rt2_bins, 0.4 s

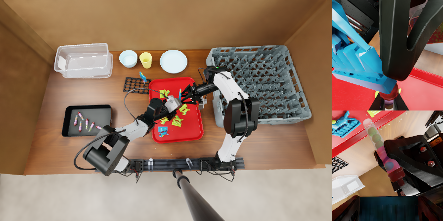R 330 -61 163, -22 87 -44, -85 4 52, 53. L 305 -50 123, 43 -82 -37, -88 -47 1, 10. Camera 29 30 895, 31 -1 -95, -2 -100 0

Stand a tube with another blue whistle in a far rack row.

0 128 128 128 128 128 128 146 128 128 128 128 128 128 245
